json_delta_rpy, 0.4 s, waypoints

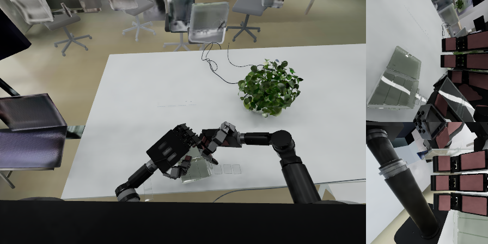R 414 -65 247, -13 94 32, -13 30 -94, 10, tips -20 93 160, -34 101 131, -39 119 107, -37 140 84. L 444 -15 238, -12 -94 -33, -97 18 -14, 34, tips -23 -99 156, -24 -143 158, -38 -150 124, -39 -169 98. Base. Camera 110 -2 933, 57 3 -82, 1 -100 -2

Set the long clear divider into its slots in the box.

{"right": {"position": {"x": -2.0, "y": 2.0, "z": 4.0}, "rotation": {"roll": 6.7, "pitch": 2.0, "yaw": -0.5}, "grip": 0.00, "thumb": {"thumb_x": 3.5, "thumb_y": 0.6, "thumb_z": -0.1}, "index": {"index_x": 12.2, "index_y": -18.0, "index_z": -17.4}, "middle": {"middle_x": 15.5, "middle_y": -18.2, "middle_z": -17.1}, "ring": {"ring_x": 15.0, "ring_y": -18.7, "ring_z": -16.8}}, "left": {"position": {"x": -0.1, "y": -0.1, "z": -0.1}, "rotation": {"roll": -0.1, "pitch": 0.6, "yaw": 0.6}, "grip": 0.27, "thumb": {"thumb_x": 0.1, "thumb_y": 0.1, "thumb_z": 0.4}, "index": {"index_x": 0.0, "index_y": -0.6, "index_z": 0.5}, "middle": {"middle_x": 0.3, "middle_y": 0.0, "middle_z": -0.1}, "ring": {"ring_x": -0.1, "ring_y": 0.3, "ring_z": -0.2}}, "base": {"forward": -0.5, "left": 0.6, "turn_left": 0.0}}
